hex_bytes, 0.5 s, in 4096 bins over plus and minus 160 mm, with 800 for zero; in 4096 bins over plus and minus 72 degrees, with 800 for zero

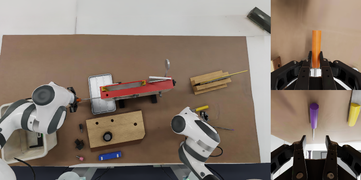R 428 815 -88, 71 69 -9, 13 0 99, 47. L -313 817 49, -7 100 1, -16 -2 99, 19. Camera 885, 2 99 13, 100 -3 0

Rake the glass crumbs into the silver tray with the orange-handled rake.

80080080080080080075C89C80274C8028037FAFFF
